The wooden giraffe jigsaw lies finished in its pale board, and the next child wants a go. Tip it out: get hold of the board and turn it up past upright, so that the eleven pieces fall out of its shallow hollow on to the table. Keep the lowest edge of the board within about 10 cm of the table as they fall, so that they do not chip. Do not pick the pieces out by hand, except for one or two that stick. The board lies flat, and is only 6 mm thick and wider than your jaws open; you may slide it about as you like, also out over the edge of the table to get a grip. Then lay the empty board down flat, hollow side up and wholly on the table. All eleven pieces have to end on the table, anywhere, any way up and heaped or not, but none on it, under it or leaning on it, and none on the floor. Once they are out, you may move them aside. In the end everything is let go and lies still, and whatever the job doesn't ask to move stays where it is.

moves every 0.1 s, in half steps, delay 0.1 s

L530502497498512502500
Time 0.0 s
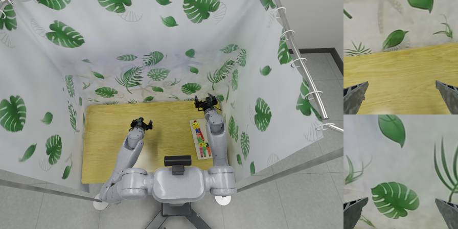C563 R544775424483526595599501517078e568801297 L447811394508560580599502489079e411791275

L561504494493522505500
L553504495495520506500
L555502498498520504500e464470538
L563506497495524506500e459466550
L557506498495524508500
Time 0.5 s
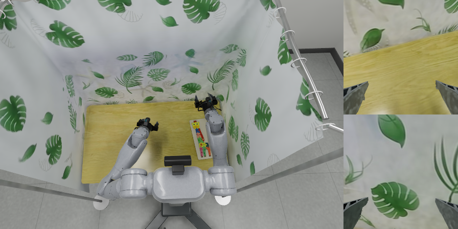C563 R544775424483526595599501517078e568801297 L462812392520564574595504470079e408788281

L559508496493524507500
L567510495493526507500
L562508499495522506500e484474555
L563510497496522504500e484470559
L561512496495526508500
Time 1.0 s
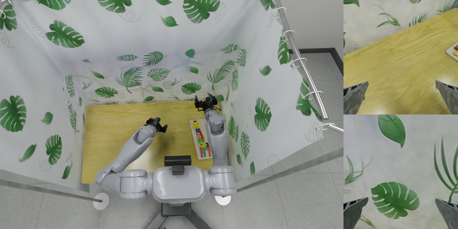C563 R544775424483526595599501517078e568801297 L478815391532569565587506450079e405784294

L559510498495524506500
L562512499495522506500
L569516497493524505500e509476563
L565514497495524506500e505468565
L558514500497524508500
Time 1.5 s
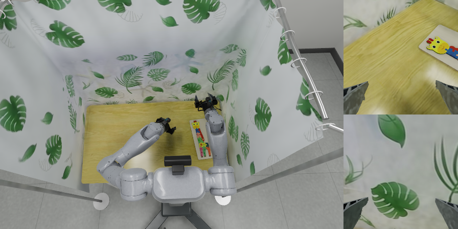C563 R544775424483526595599501517078e568801297 L495819389542574553573507432079e408780307

L565518497495524506500
L563516497493522505500
L563518497495524506500e523464565
L567518497495526506500e527456569
L559520498495524508500
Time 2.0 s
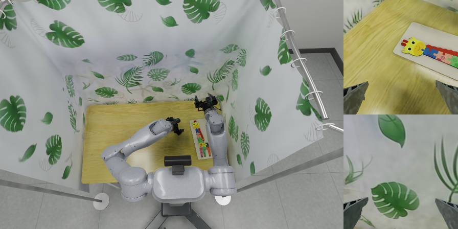C563 R544775424483526595599501517078e568801297 L511824387549579538556505417079e414774321

L562518501495522506500
L567522497495524506500
L565522497495524506500e548460555
L562524499495522506500e552456556
L558524502497522506500
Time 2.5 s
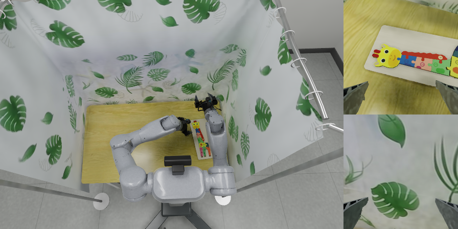C563 R544775424483526595599501517078e568801297 L527830386552582524538503407079e425767334

L557522498497522506500
L538514500498514504500
L530512501498510504500
L528514501498510504500
L528512499500510502500e536478518
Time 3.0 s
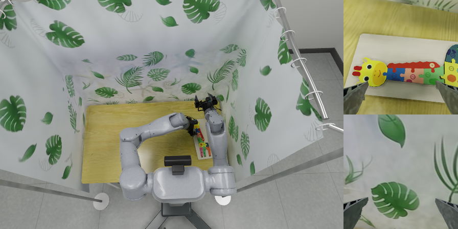C563 R544775424483526595599501517078e568801297 L538835385552585514525501403079e437763341

L522508500500508502500e529478515
L516508502500508504500
L516506502500506502500
L514506501
L512504499500504500500
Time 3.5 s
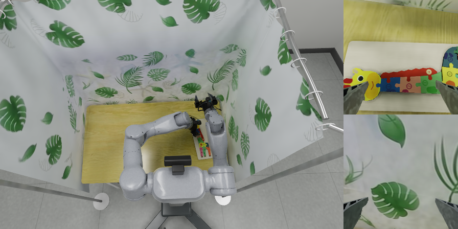C563 R544775424483526595599501517078e568801297 L542837385551585510519500402079e443760343

L512504499498506500500
L510506501
L508502503
Le508490505
Le504488504
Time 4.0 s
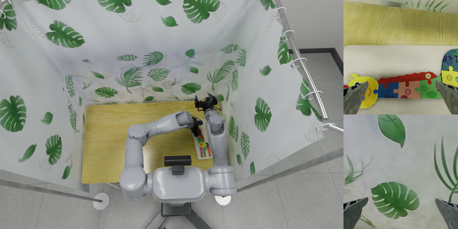C563 R544775424483526595599501517078e568801297 L544838384552585508517499401079e446759344

hold
hold
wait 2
L527510495
L556520488
L556520482
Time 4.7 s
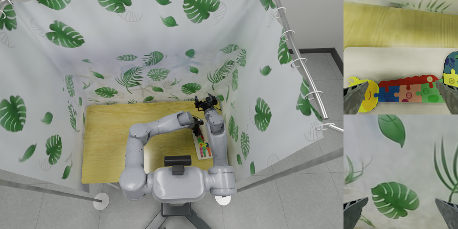C563 R544775424483526595599501517078e568801297 L549839384551585509517500401079e451759344

L556522484
L560524486
L564524483
L560526482
L554528486
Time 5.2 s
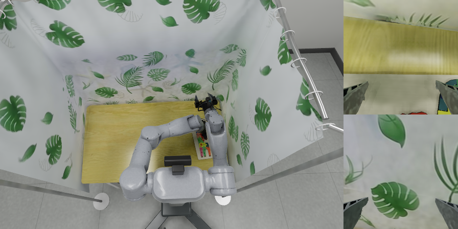C563 R544775424483526595599501517078e568801297 L564845381552585509517500401079e465763341

L546526485
L531518489
L519520492
L513524495
L509524495
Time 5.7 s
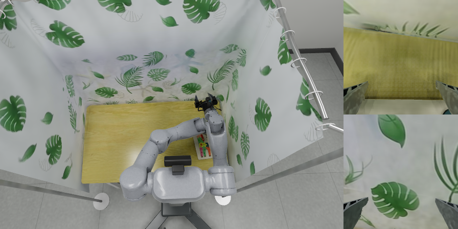C563 R544775424483526595599501517078e568801297 L571849379552585509517500401079e476765337

L507518495
L506514497
L500514498
L496514498
L494516497
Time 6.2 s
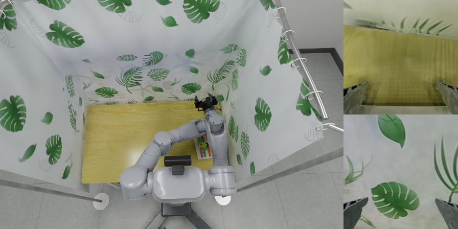C563 R544775424483526595599501517078e568801297 L572854378552585509517500401079e480766335

L494512497
L496506498
hold
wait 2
L486502497
L472500495
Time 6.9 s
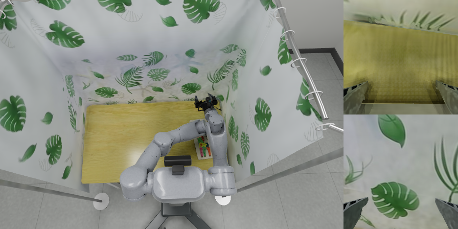C563 R544775424483526595599501517078e568801297 L571855378552585508516500401079e477767335

L456500497500496504500
L448500501499490506500
L440500498497486506500
L434502495497486506500
L435504491497488506500
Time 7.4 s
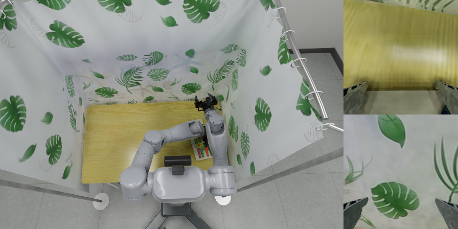C563 R544775424483526595599501517078e568801297 L560855377548587512523501403079e465769338

L435504489497488506500
L435502487495488506500
L435502485495488506500
L435502485497488506500
L438504481498490504500
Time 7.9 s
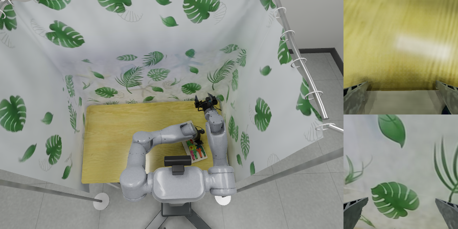C563 R544775424483526595599501517078e568801297 L543855375542590516535500406079e448771338

L438504479498492504500
L436504479498492504500e444490496
L436502479498492504500e444484498
L434502481500494504500
L436502477498494502500
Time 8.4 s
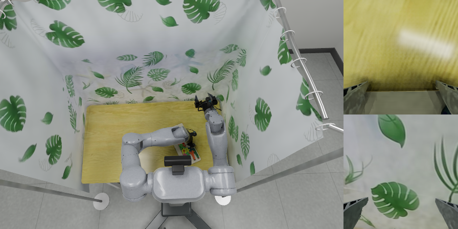C563 R544775424483526595599501517078e568801297 L528854370539590518541500409079e433771335

L436504473498494502500
L438504473498494502500e447480488
L441504472e449474491
L438502475500498502500
L438502475
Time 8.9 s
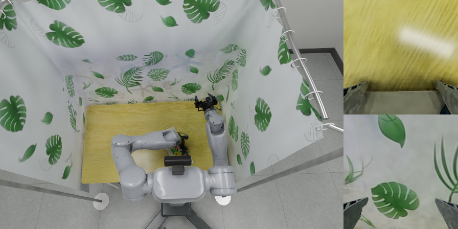C563 R544775424483526595599501517078e568801297 L515855364538591518545499411079e421768331

L439502471500496502500
L439504469
L441504468e454474479
L441504468e456470479
L439502469
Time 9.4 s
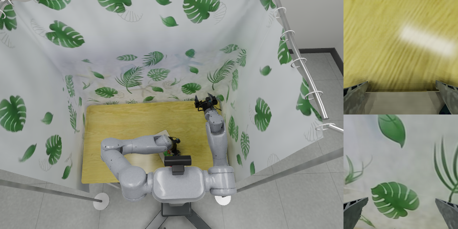C563 R544775424483526595599501517078e568801297 L500855356537591519546500411079e408763324

L439502469
L441502470500502502500
L441502470
L441502470
L441502468498502502500
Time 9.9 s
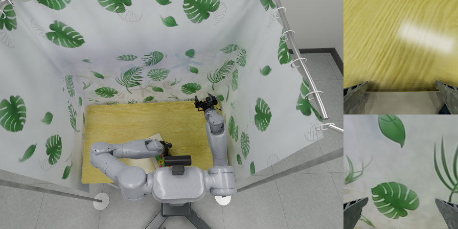C563 R544775424483526595599501517078e568801297 L486855349537591519545500411079e397757316

L441502468
L439502469500502500500
L439502469500504500500
L439502469
L441500472498504502500
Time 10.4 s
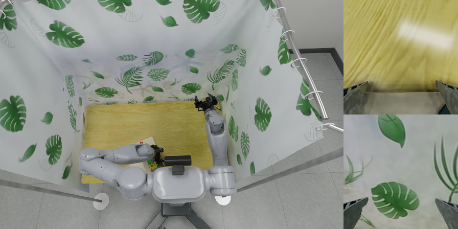C563 R544775424483526595599501517078e568801297 L472855341538591518541500409079e389750305

L441502470498506502500
L439502471500504502500
L439502471500504502500
L439502471500506502500
L440502474500506502500
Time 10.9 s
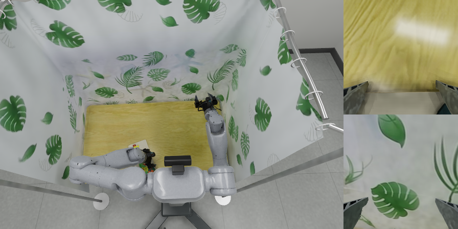C563 R544775424483526595599501517078e568801297 L458855333539591515535500406079e384744294

L448502478498504502500
L452502483498504502500
L473484487504500504500
L489468487507496507500
L501462474517496510500
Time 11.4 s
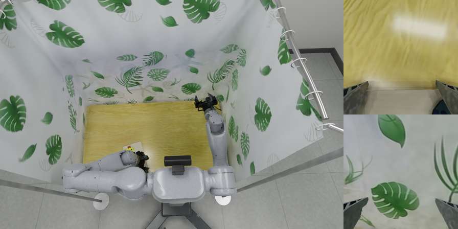C563 R544775424483526595599501517078e568801297 L450852328537592515532502405079e382739283

L494466465529492515500
L490472441529492515500
L485474430524492517500
L480480423522490516500
L480482421523492514500
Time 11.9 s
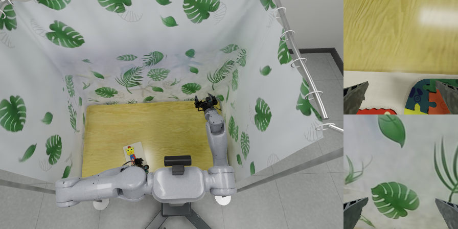C563 R544775424483526595599501517078e568801297 L446845320523588541535532412079e381733270

L486492438511494509500e500482496
L486494440511494509500e499494514
L483490436521496512500
L487498432511496509500
L486500438511496509500
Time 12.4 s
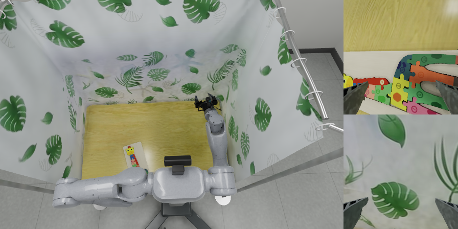C563 R544775424483526595599501517078e568801297 L441841304510580559535552422079e382733270

L485494448517496512500
L490500443511498511500
L498502462506502505500
L499502470506502505500
L493498475509498507500
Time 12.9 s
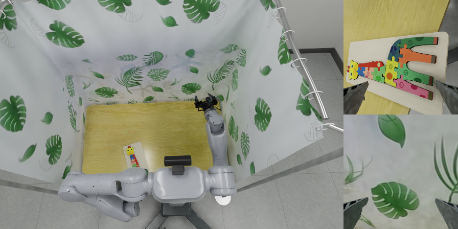C563 R544775424483526595599501517078e568801297 L437838295501572569533565432079e382743277

L501502474508500505500
L500502478506500503500e507528495
L500502482504500502500e504514482
L494500483504500504500
L494500485506500505500
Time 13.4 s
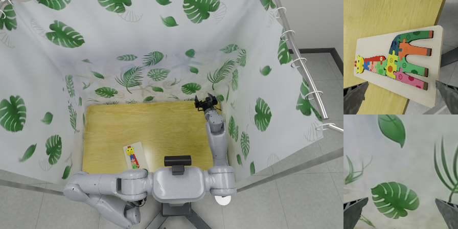C563 R544775424483526595599501517078e568801297 L437838291498568573532570436079e383751278

L494500485506498505500
L494500485
L495500489
L496500498
hold
